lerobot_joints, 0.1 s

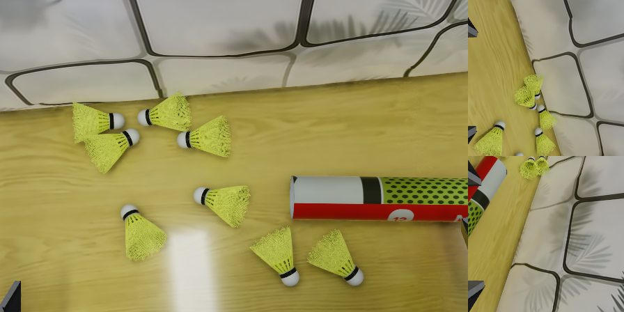R joints 60 -18 -32 -148 -23 24 27, 270 -295 204, 81 36 -47, 42 -91 3, 94. L joints 63 18 36 -157 21 37 -22, 250 308 200, 77 -23 -60, -36 -93 -10, 88. Camera 152 27 844, 31 -4 -95, -11 -99 0
{"right_j1.pos": 59.8, "right_j2.pos": -18.4, "right_j3.pos": -31.9, "right_j4.pos": -148.0, "right_j5.pos": -23.2, "right_j6.pos": 23.8, "right_j7.pos": 26.8, "right_grip.pos": 88, "left_j1.pos": 63.2, "left_j2.pos": 18.4, "left_j3.pos": 36.3, "left_j4.pos": -157.0, "left_j5.pos": 20.8, "left_j6.pos": 37.0, "left_j7.pos": -22.0, "left_grip.pos": 83}

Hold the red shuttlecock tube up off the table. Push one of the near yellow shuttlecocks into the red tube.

{"right_j1.pos": 59.0, "right_j2.pos": -19.1, "right_j3.pos": -28.4, "right_j4.pos": -143.6, "right_j5.pos": -20.8, "right_j6.pos": 17.0, "right_j7.pos": 28.9, "right_grip.pos": 88, "left_j1.pos": 64.4, "left_j2.pos": 20.1, "left_j3.pos": 33.4, "left_j4.pos": -156.4, "left_j5.pos": 17.1, "left_j6.pos": 33.9, "left_j7.pos": -21.4, "left_grip.pos": 82}
